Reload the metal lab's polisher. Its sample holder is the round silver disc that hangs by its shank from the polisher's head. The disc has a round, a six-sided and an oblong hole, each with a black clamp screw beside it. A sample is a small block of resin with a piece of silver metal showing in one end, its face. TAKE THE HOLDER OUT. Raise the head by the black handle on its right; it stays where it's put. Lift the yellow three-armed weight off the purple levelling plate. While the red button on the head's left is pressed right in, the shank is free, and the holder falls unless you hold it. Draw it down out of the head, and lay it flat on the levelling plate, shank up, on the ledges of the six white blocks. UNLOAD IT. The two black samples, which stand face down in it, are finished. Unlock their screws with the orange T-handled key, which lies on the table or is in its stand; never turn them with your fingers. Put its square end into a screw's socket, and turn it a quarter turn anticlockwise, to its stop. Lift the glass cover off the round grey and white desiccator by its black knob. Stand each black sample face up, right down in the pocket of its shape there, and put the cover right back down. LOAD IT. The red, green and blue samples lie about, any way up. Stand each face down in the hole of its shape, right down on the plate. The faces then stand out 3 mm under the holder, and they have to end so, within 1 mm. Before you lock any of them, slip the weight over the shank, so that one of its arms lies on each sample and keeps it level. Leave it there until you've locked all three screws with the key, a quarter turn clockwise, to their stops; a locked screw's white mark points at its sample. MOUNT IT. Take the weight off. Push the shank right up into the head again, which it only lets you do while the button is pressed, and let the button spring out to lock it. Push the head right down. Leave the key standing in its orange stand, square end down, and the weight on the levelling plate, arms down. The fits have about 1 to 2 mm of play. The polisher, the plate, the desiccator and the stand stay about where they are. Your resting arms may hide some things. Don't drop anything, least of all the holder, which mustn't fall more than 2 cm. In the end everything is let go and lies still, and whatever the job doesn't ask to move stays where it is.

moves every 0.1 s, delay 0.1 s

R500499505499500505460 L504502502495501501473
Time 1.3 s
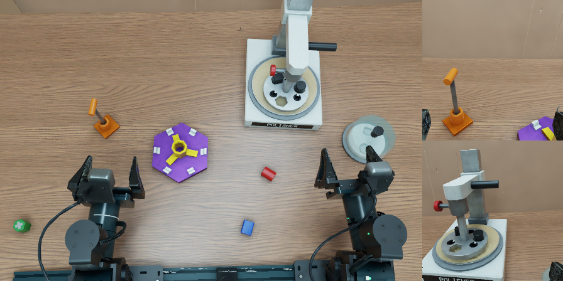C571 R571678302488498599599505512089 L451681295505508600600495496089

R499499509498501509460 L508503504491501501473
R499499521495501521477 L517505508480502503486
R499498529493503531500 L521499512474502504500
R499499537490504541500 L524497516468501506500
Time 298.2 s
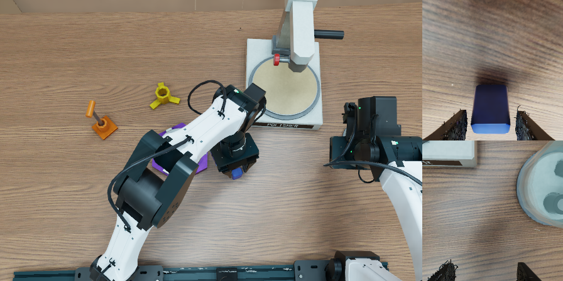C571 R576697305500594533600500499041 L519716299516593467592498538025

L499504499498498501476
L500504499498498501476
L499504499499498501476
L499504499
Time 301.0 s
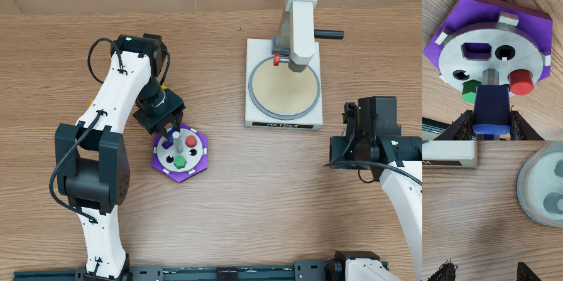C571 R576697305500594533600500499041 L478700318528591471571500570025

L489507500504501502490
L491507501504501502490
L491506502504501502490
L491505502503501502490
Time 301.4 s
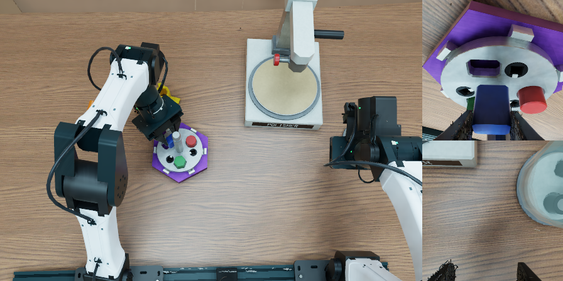C571 R576697305500594533600500499041 L478706317528592471572500570025

L491504501502501502490
L491500501
L491498502
L491497503502500502490
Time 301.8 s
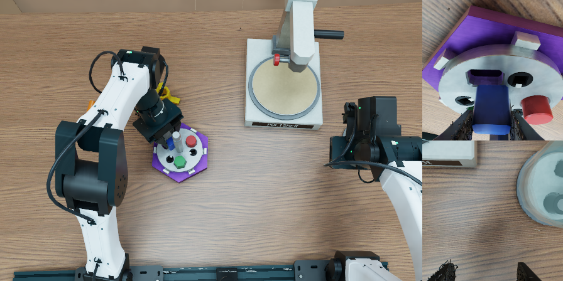C571 R576697305500594533600500499042 L478708316528592471572500569025

L491497503502500502490
L491497503502500502490
L491496503502500502490
L492496503502500502490
L493496503502500502490
L495496503502501502490
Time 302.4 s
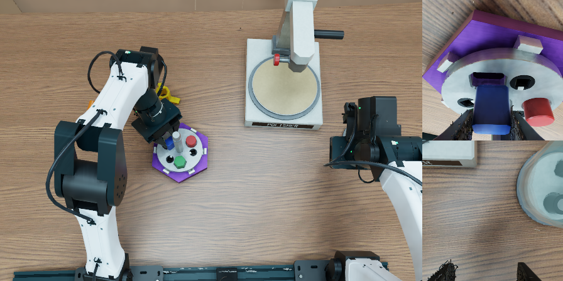C571 R576697305500594533600500499042 L477708316528592471572500570025

L495496503
L495496504503500501490
L495496504503500501490
L495496503
L495496502
L495496502
L495495502
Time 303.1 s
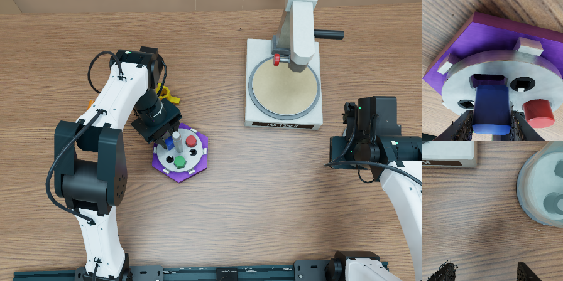C571 R576697305500594533600500499042 L477708316527592472572500569025

L495495502
L495495503
L495495503
L495495503
L495495503
L495495503
L496495503
L497495503
L497495503
L498484506505501500490
L499473510507500500490
L500465510507500499490
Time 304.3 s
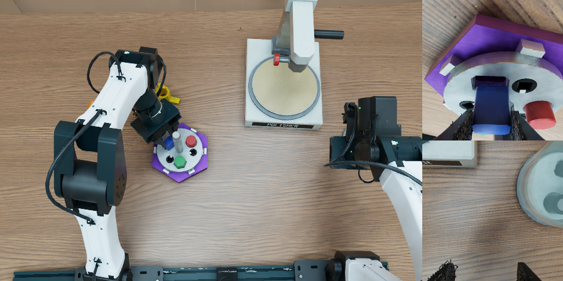C571 R576697305500594533600500499042 L476707317527592472572500569025

L501461509506500499490
L501459506505500499490
L500458505504500499490
L500456504506500499490
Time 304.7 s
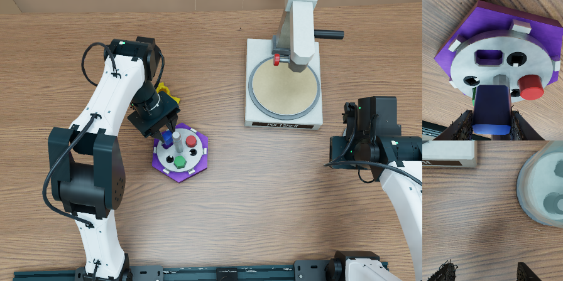C571 R576697305500594533600500499042 L476697317527592472572500569025

L500454504508500499490
L499462504509500499490
L499470504509500499490
L498488503506501500490
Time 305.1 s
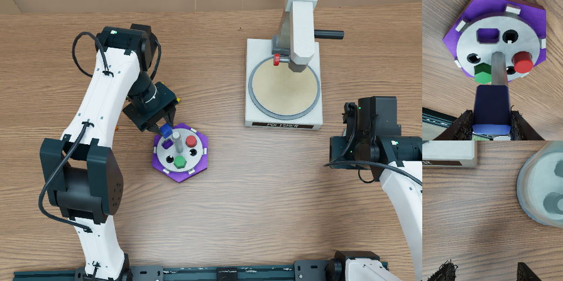C571 R576697305500594533600500499042 L476687317528593478572495569025

L498500503503501501490
L497509503
L496515501500501502490
L496518500499501503490
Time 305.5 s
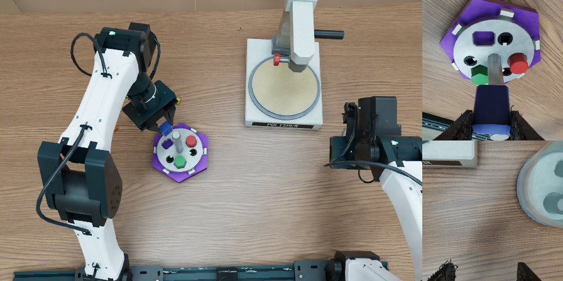C571 R576697305500594533600500499042 L476690318528594479572494569025

L495519501499501503490
L495523500498501503490
L496527499497501503490
L496530499497501503490
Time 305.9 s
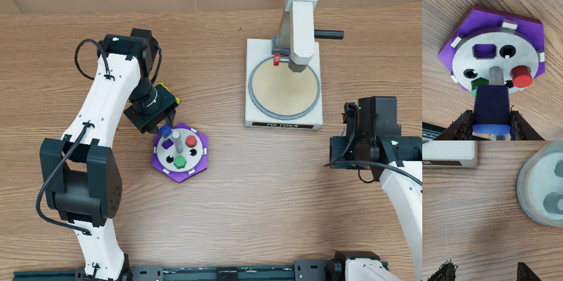C571 R576697305500594533600500499042 L476695319526595480573494568025

L497533498496501502490
L497532495494501502490
L497529494493501502490
L497521495495501502490
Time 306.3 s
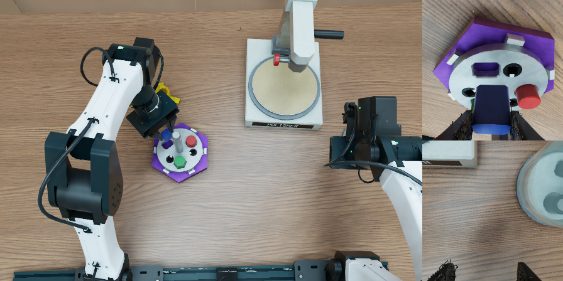C571 R576697305500594533600500499042 L475703318525594478573496568025

L498514497496501501490
L498510498497500501490
L498508498
L498508498
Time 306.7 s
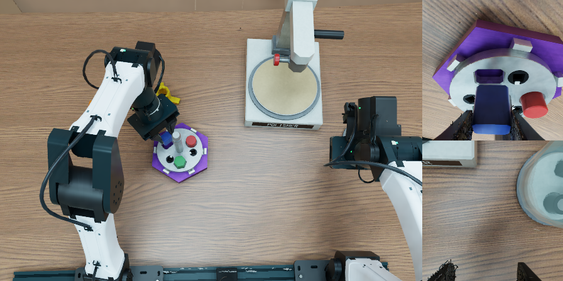C571 R576697305500594533600500499042 L475704318524594477573497568025

L498508498497500501490
L498508498
L498508498
L498508498
L499508498
L498508499
L498507499
L498507499
L499506499
L499506499
L498506499
L499506499
L499506499
L499506499
L498506499
L498506499
L499505499
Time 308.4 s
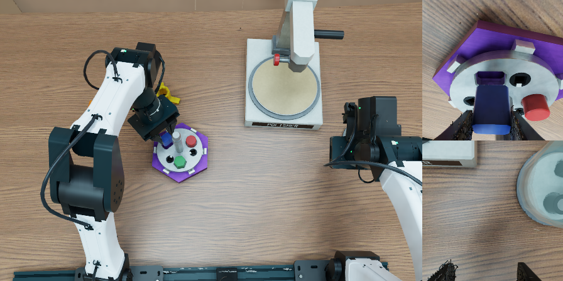C571 R576697305500594533600500499042 L475705318524594476573498568025

L499504499
L499504499
L499504499
L499506498
L499507498
L499508498
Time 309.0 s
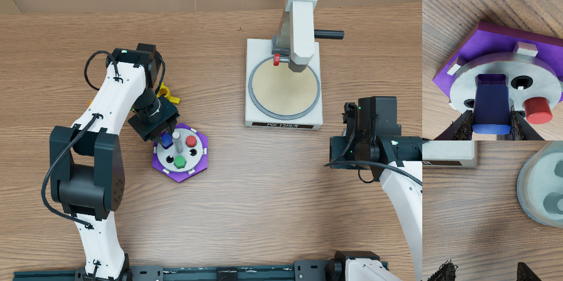C571 R576697305500594533600500499042 L475706317524594476573499568025

L499508498500500500490
L499508498
L499508498
L499507500501500500490
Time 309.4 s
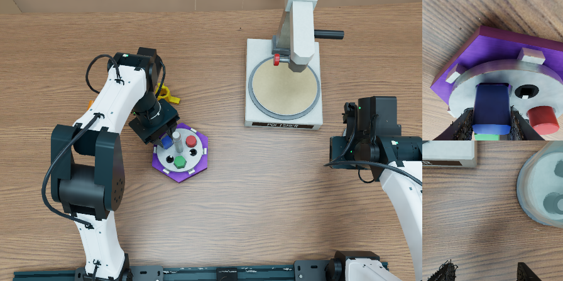C571 R576697305500594533600500499042 L475709317524594476573498568025

L499508499
L499507499
L499506500501500500490
L499504500
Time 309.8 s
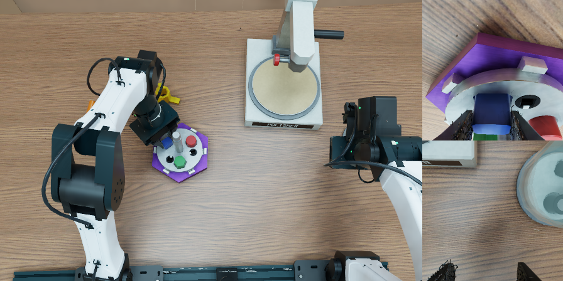C571 R576697305500594533600500499042 L475712317524594478573497568025

L499502500
hold
hold
L499501499500500500517
L499501499500500500517
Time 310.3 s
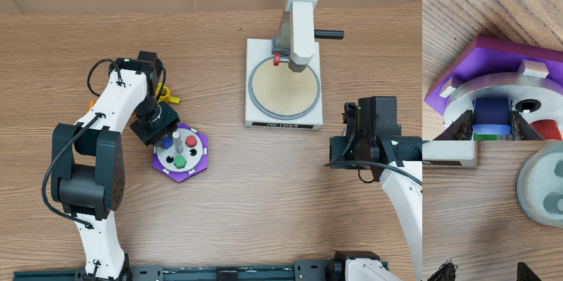C571 R576697305500594533600500499042 L475712317524594478573497568027

L499501499500500500515
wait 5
L499490506502500500500
L499482511503500499500
L496470518505501500500
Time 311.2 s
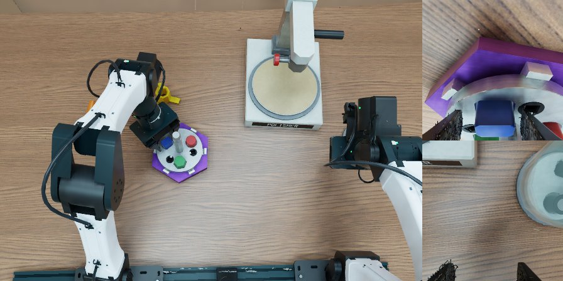C571 R576697305500594533600500499042 L474712317524594477573498568041

L494462523506502501500
L494463536511504506500
L495468546516506510500
L497478559521509515521
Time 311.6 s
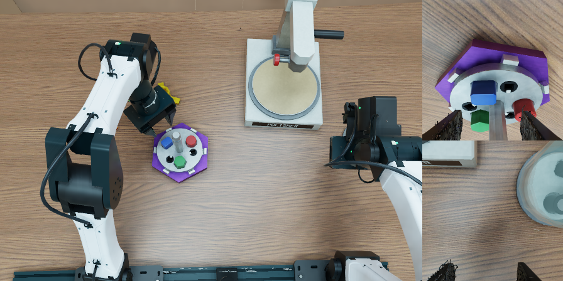C571 R576697305500594533600500499042 L472700327520597487575493566041

L498486564524512520521
L500496560522513521510
L499503554520512520500
L496513539514508515500
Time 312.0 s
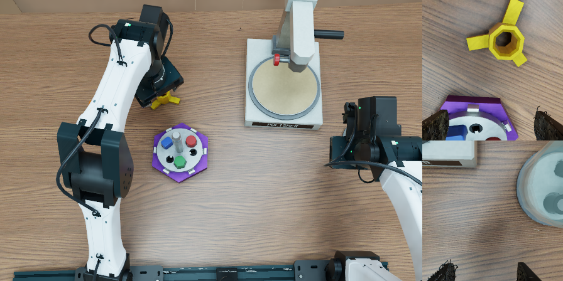C571 R576697305500594533600500499042 L472698346503599510583492555061

L495519527509505511500
L497520512503503508500
L499523500498502505500
L501518497497502504500
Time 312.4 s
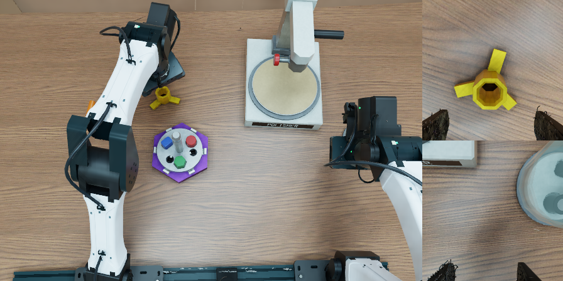C571 R576697305500594533600500499042 L470704352495598518585495552061

L503511498498502502500
L504505499
L504503499
L504503499
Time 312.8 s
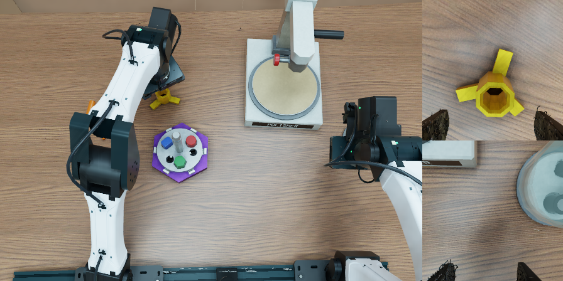C571 R576697305500594533600500499042 L470706352494598517585496552061

L504502500
L504502500
L504502500
L504502500
L504502500
L504502500
L504502500
L503502500
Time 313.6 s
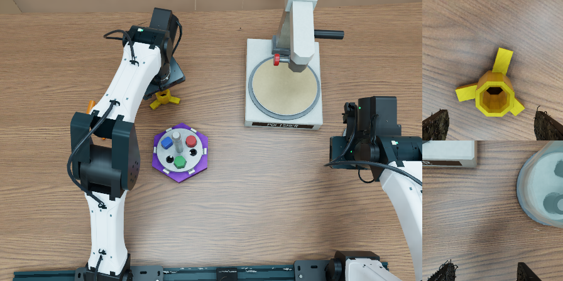C571 R576697305500594533600500499042 L471707352494598516586497551061

hold
hold
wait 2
L500502501
L499505501
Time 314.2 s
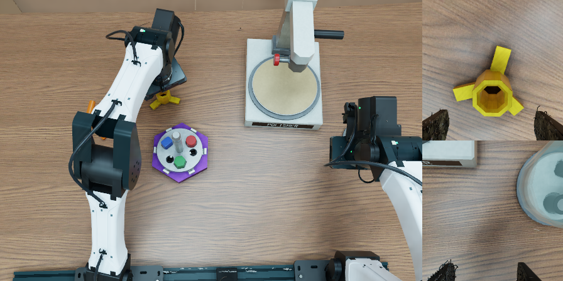C571 R576697305500594533600500499042 L471707352494598517586497551061

L498513501
L497520500
L496524499497500501500
L495524499497500501500
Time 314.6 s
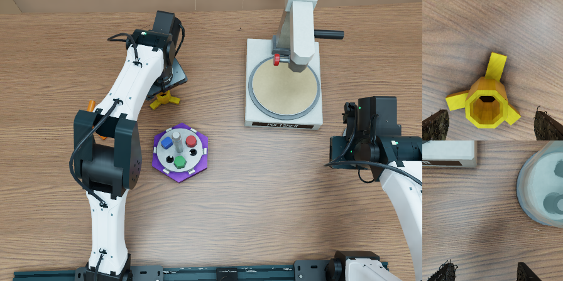C571 R576697305500594533600500499042 L471711353494598518586496551061

L495520499
L495515499
L495510499
L496507499
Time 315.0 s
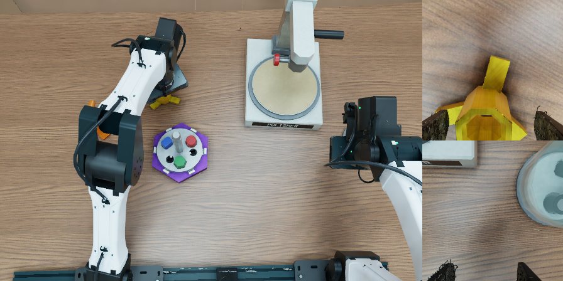C571 R576697305500594533600500499042 L472717354493598517587497550061

L496505498
L496504498
L495503498
L496503498
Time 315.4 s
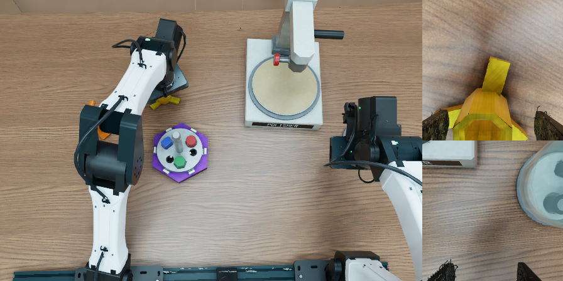C571 R576697305500594533600500499042 L472717354493598517587497550061

L496503498499499500460
L496503498499499500460
L496503498499499500460
L497503498498499499465
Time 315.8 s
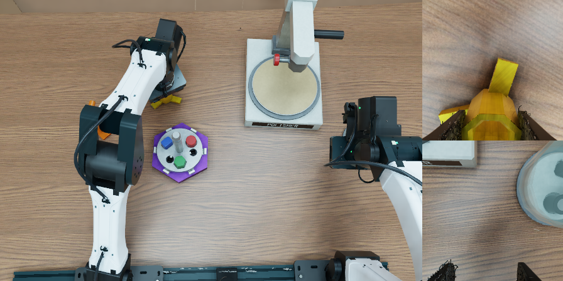C571 R576697305500594533600500499042 L471717354493598517587498550036

L497503498498499499465
L497503498499499499465
L497503498
L497503498
L498503498
L498503498
L498503498
L498503498
L498484503502499499490
L499465509506499498490
L501452506506502498490
L502440506508504498490
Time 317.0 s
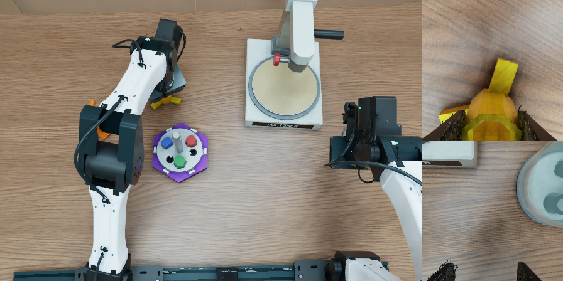C571 R576697305500594533600500499042 L471716352492599514587500550036

L507427499510514498490
L512415492511523497490
L517404481511535497490
L523404471511543497490
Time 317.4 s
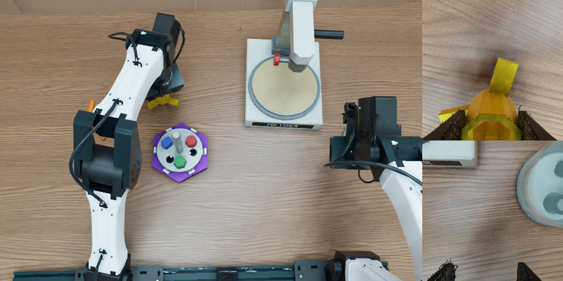C571 R576697305500594533600500499042 L471703348494599514594501535036

L528414461509550497490
L527425453506553498490
L525436446504553498490
L522442442505553498490
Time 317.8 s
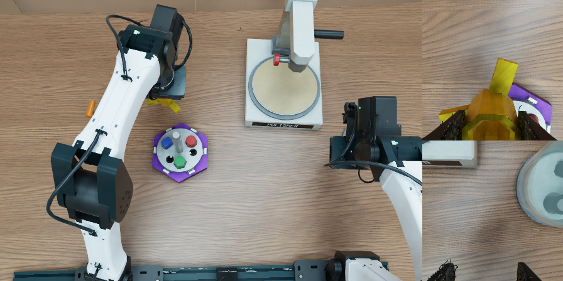C571 R576697305500594533600500499042 L477684333502599515599500486036

L519455443505548497490
L517465446505543496490
L512483460504532496490
L509495472504522496490
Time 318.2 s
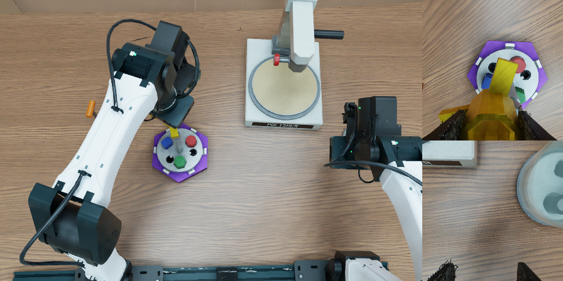C571 R576697305500594533600500499042 L481678317508599511584499446036

L507502485503513496490
L506502490502507496490
L506493494503504495490
L506491494503503495490
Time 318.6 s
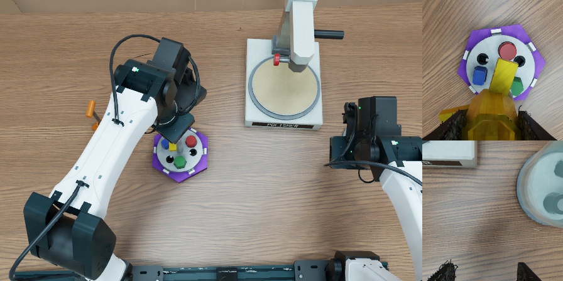C571 R576697305500594533600500499042 L481682314509599510579499438036

L506491494502502496490
L506491494502502496490
L506491494501502496490
L506491494501502496490
L506491495501502496490
L506491495501501496490
L506491495501501496490
L506491495501501496490
L506491495501501496490
L506491495501501496490
L506491495501501496490
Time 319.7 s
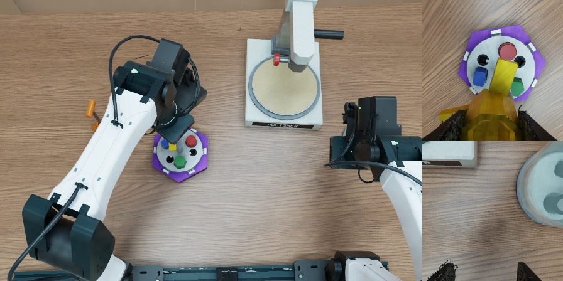C571 R576697305500594533600500499042 L481682314510599511578499437036

L505492495502501496490
L502492497502500497490
L500492499503500498490
L500492502503500499490
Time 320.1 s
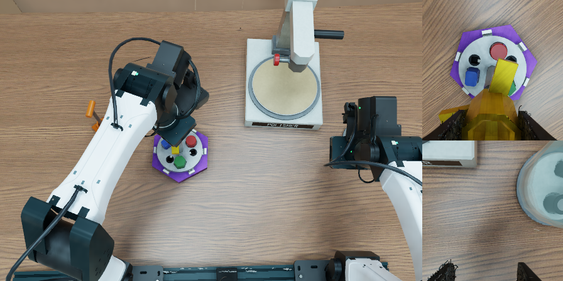C571 R576697305500594533600500499042 L482682312513599509577496437036

L499493502
L499493502503500500490
L499493502503500500490
L499493502503500500490
L499493502503500500490
L499493502503500500490
L499493502
L499494502
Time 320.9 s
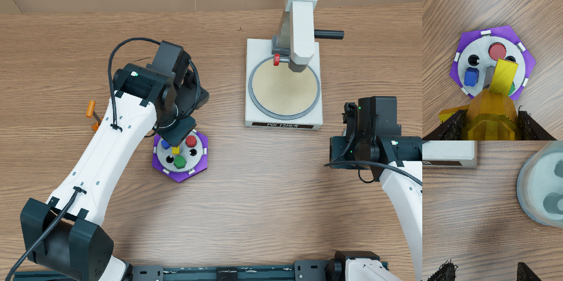C571 R576697305500594533600500499042 L482681312513599510577496437036

L499496503
L499497503
L499497503
L500500503
L500502504
L500502504
L499502503
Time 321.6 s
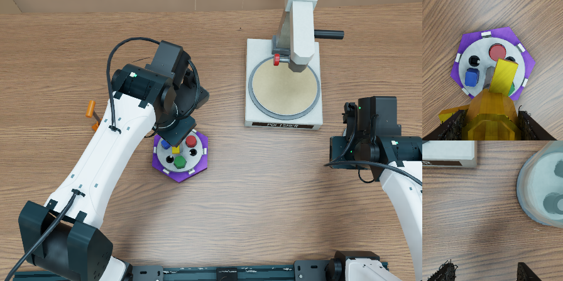C571 R576697305500594533600500499042 L483681313513598511577497436036

L499502502
L499502502
L499502502
L499502502
L499502502
L499502502
L498502501
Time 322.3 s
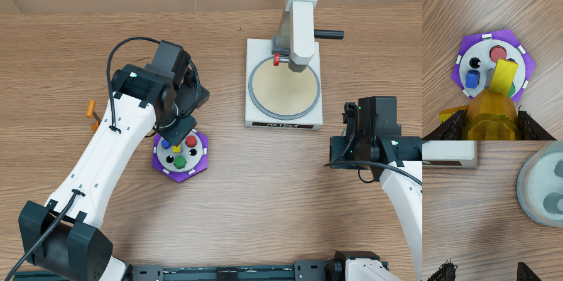C571 R576697305500594533600500499042 L483681313514598512577497436036

L499502501
L499502501
L498502501
L498502501
L498501501
L499501501
L498501501
L498501501
L498501501
L498501501
L498501501
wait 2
L499504501
L499507501
L499507500
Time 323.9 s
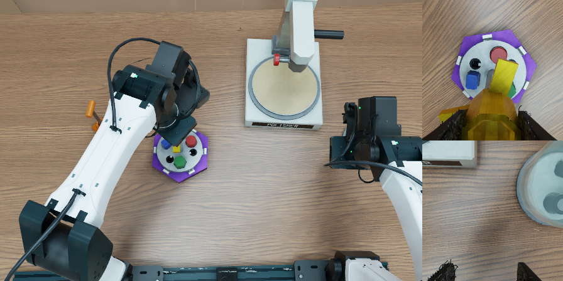C571 R576697305500594533600500499042 L483682313514598512577497436036

L498507500
L499507500
L499507500
L498507500
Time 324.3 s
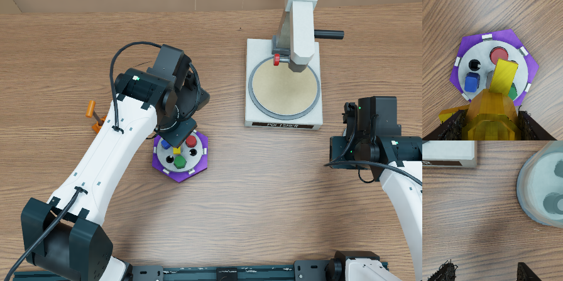C571 R576697305500594533600500499042 L483685313513598511577497436036

L499508500
L499507500
L498504499
hold
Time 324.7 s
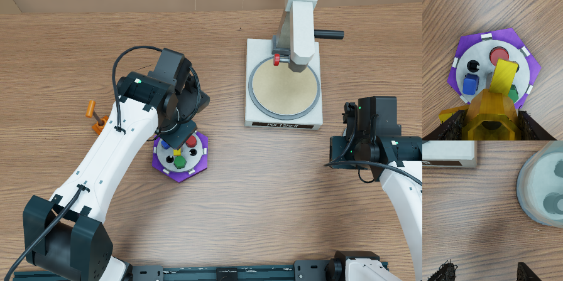C571 R576697305500594533600500499042 L483687313513598511577497436036

hold
L499498501
L499498501
L499498501
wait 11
L501500501500499499490
L501501502501498499490
L501509502
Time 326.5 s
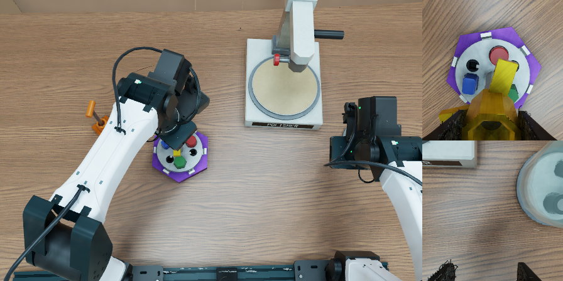C571 R576697305500594533600500499042 L483687313513598511577497436036

L500517501
L500526499
L500531499499497500490
L500533499499497500490
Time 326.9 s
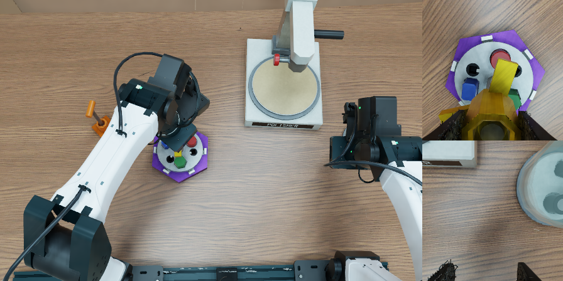C571 R576697305500594533600500499042 L483692313514598514577498436036

L500532499499497500490
L500528499498498500490
L500526499498498500490
L499524498497499501490
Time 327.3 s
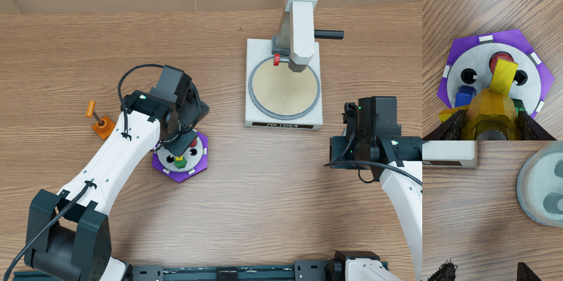C571 R576697305500594533600500499042 L483699313514598515577498437036

L499523497496500502490
L499519497496500502490
L499518497496500502490
L499518498496500502490
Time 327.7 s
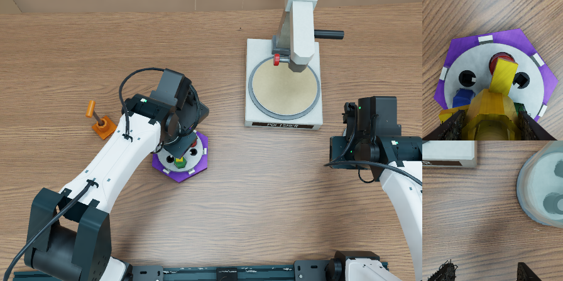C571 R576697305500594533600500499042 L483701313515598516577499437036

L498517498496500502490
L498517498496500502490
L499517497496500502490
L499517497496500502490
L499516498496500502490
L498516498496500502490
L498516498496500502490
L498516498496500502490
L499516498496500502490
L499516497496500502490
L499514498496500501490
